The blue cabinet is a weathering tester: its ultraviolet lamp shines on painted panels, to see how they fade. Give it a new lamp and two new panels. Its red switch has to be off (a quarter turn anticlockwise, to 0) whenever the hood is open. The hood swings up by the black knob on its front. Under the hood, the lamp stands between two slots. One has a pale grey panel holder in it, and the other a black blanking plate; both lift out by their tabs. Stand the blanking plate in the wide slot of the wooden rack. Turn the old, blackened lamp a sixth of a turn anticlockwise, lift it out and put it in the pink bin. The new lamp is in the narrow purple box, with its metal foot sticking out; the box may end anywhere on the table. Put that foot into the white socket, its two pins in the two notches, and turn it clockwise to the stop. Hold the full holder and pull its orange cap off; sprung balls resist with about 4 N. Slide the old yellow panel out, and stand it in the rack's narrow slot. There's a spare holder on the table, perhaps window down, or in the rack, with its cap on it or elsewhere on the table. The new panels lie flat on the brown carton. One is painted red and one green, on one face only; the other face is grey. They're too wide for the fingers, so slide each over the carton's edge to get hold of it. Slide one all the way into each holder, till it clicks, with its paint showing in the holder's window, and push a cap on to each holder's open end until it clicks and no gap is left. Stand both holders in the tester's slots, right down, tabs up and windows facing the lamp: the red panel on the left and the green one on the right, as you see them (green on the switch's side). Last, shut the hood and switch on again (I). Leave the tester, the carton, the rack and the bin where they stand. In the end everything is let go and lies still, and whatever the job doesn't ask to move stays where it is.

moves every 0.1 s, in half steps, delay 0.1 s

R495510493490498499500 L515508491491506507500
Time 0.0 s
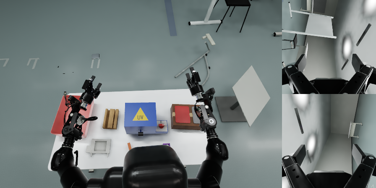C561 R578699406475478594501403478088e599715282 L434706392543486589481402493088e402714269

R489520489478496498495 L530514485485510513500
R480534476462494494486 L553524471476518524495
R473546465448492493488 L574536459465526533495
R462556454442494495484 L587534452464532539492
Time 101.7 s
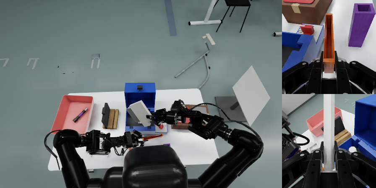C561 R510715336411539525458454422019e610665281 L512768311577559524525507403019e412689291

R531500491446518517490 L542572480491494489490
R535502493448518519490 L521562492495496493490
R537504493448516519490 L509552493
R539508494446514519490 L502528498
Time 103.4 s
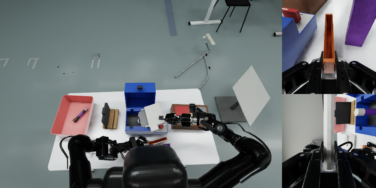C561 R528719332405526518475403505019e617671274 L519784308580555524529500404019e421707289

L500516498498502502490
L500510498498500502520
Re504510496 L500504500498500500520
Re504510496 L502502498498500500516
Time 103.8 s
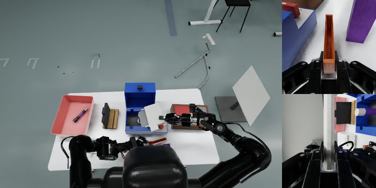C561 R528719332405525518475403505019e617671274 L519787308580556523528500404027e421708289

hold
hold
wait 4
L484490497
L467480491
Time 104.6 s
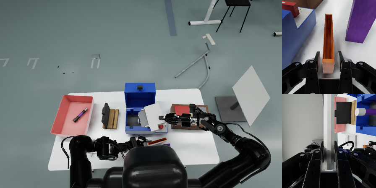C561 R528719332405525518475403505019e617672274 L519787308580556523528499404037e420707289

L447464491495494493500
L437450490487490487500
L442440499472480475500
L453432508461472464500
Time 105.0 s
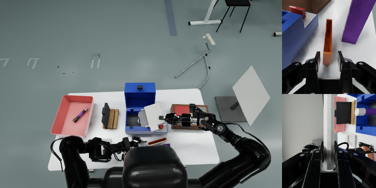C561 R528719332405525518475403505019e617672274 L510778305583551523533488406037e411702286

L465430513460470460500
Re504512496 L471430513460472460500
Re505512494 L475430514462472460496e455506448
L474432516462472460500e459510446
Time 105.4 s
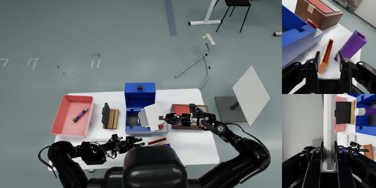C561 R528719332405525517475403505019e618673273 L504763307590533528541451423037e401700278

L474436516460472460500
L476434518460474460500
L476436516460476458500
L474436518460476456500
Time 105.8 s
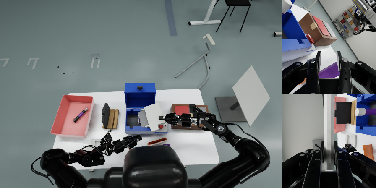C561 R528719332405525518475403505019e618674273 L500748311591515539534420451034e394702269

L476440518462476456500e482516454
L476440520462478454500e484520452
L480448522462478452500
L483450527464480452500
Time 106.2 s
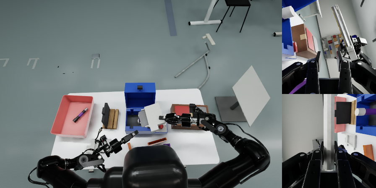C561 R528719332405525518475403505019e618674273 L496734315585498553509402481034e392705261

L507458533466484457500
L524464542470484459500e529562487
Re504510496 L535474537484492474500e533560491
Re504512496 L533488531495496489500
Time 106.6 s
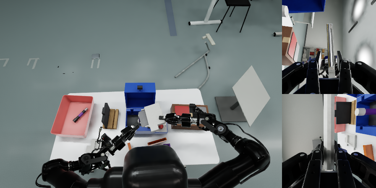C561 R528719332405525518475403505019e618674273 L497726322576488563482402502034e394712259

L518496520
L505496507
hold
hold
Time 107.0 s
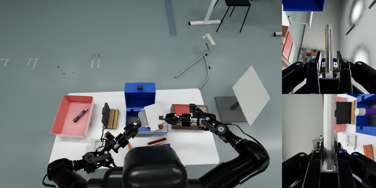C561 R528719332405525518475403505019e618675272 L501725326575486565478403505034e398717260

L505500511
L510498517
L516496522500502500500
L518496526
L518496526502502498500e520520504
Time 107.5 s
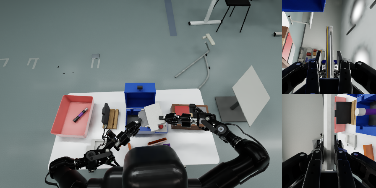C561 R528719332405525518475403505019e618675272 L503725330575486565478403505034e400718262

L516496522e520522500
L507502513
hold
L500500500500500500466
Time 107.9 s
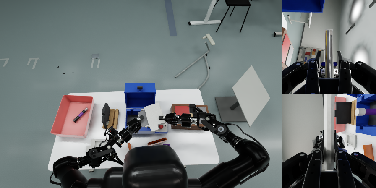C561 R528719332405525518475403505019e618675272 L506724333575485564477403505034e403720263

L500500500500500500466
L500500500500500500479
L500500500500500500495
L500500500500500500495
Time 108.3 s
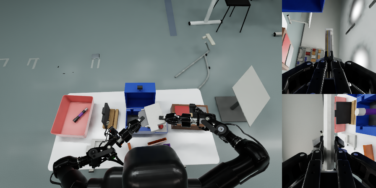C561 R528719332405525518475403505019e618675272 L506724333575485564477403505006e402720263

L500500500500500500495
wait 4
L486504497
L474506494
L459510490
L451512489
L439516486e466484453
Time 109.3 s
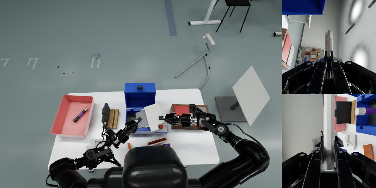C561 R527719332405525517475403505019e618675272 L500725331576485564477403505006e399718259

L429518483e465482444
L421520483
L421522483
L423526487486492495494
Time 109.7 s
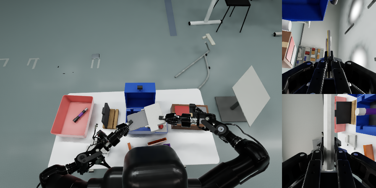C561 R527719332405525517475403505019e618675272 L487728328576484563476403505006e392714250

L423528491475484486494e484490434
R490498499493504507490 L434530502464478475494e498512432
R480496498485506515490 L441538512455470466494
R463496492471510525490 L456536518457470462494
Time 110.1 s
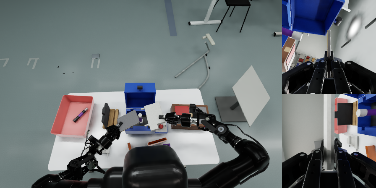C561 R527718333404522519479403508019e618676273 L472734328564489576461410520006e390712239

R452492493461514532490 L464536523462470460494
R453492490454512536490 L465536527462468460494e534546461
R455488490452512538490 L467534529462468458494e542552458
R463486490452510538490 L465534527462466456494
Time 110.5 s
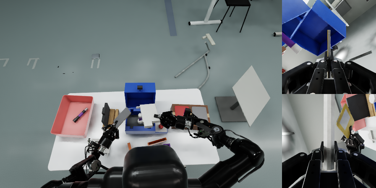C561 R519716333404505526505407537019e617680276 L463742334543499590432434531006e394719233

R469482491452506540490 L467534525464468458494
R474482496452504542490 L472530523464468460494
R478482496452502542490 L472528523462468460494e551546489
R482484496452500542490e491542507 L474524520462466460494e563550490
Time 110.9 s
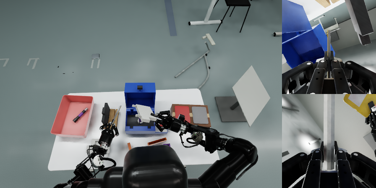C561 R513713332407487534533431565019e614685279 L455750340522517596409467526006e402727230

R484484497454500544490e492546503 L473526513461464462494
R490482497455500546490 L481534510467470469494
R490482497456498544490 L485542511472476475494
R492486499456496544490 L491548507483486486494
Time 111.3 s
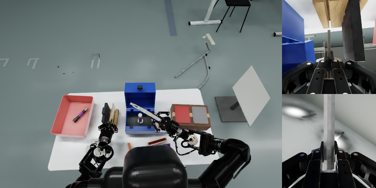C561 R511709333414471543551470581019e612693280 L449758343506540591400495509006e414735231

R494486499457496546490 L499542506496496498494e518508498
R496488500457496546490e487552493 L502526500
R496490498457496548490e489558487 L504512496
R502488502459496550490
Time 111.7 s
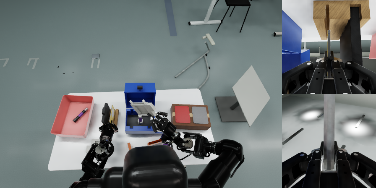C561 R510707333426460554552515584019e609701281 L448765343504544590400499505006e418737231

R500488502461496549490
R502490504461496549490
R502492502461496551490
R504494504463496553490e475568464
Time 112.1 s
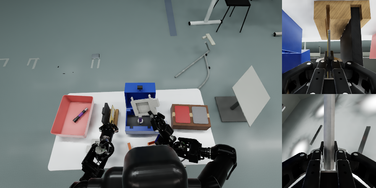C561 R510705335440455566538556573019e606712277 L448765343504544590400499505006e418737231

R504498504463496553490
R505502507465498551490
R502502504467498549490e459568448
R500502502476498538490e463560446
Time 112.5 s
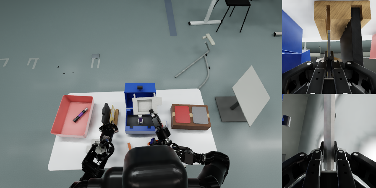C561 R511705336455455577511583554019e601724270 L449765343504544590400499505006e418737231

R504502502483500529490
R502498502493500515490
R498494498
R498494498
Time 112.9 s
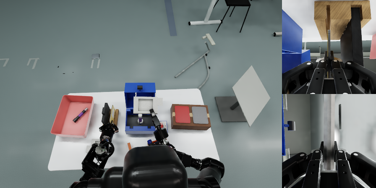C561 R511705337462457582497589545019e596731264 L449765343504544590400499505006e418737231

R498496498
R498496498
R498496498
R498494498
R498494498
R500496498
R500496498
R500496498
R500496498
R498496498
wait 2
L500504502504498498494
L500510504506498499494
L502514500
L500510498
